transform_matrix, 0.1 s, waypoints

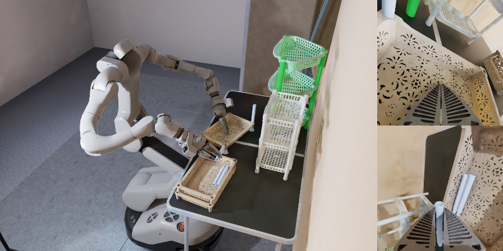R 574 -180 163, 74 29 -60, -59 -14 -79, 16. L 519 236 19, 50 -57 -65, -20 -81 56, 0. Camera 886 -1462 1253, -28 77 -56, 94 34 0
right matrix: 0.309 -0.592 0.745 0.574 -0.949 -0.136 0.286 -0.180 -0.068 -0.795 -0.603 0.163; gripper: 0.016
left matrix: 0.845 -0.196 0.498 0.519 0.151 -0.806 -0.573 0.236 0.513 0.559 -0.651 0.019; gripper: 0.000

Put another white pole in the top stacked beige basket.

right matrix: 0.185 -0.693 0.697 0.558 -0.967 -0.004 0.253 -0.210 -0.173 -0.721 -0.671 0.140; gripper: 0.000
left matrix: 0.855 -0.183 0.485 0.515 0.142 -0.817 -0.559 0.241 0.498 0.547 -0.673 0.011
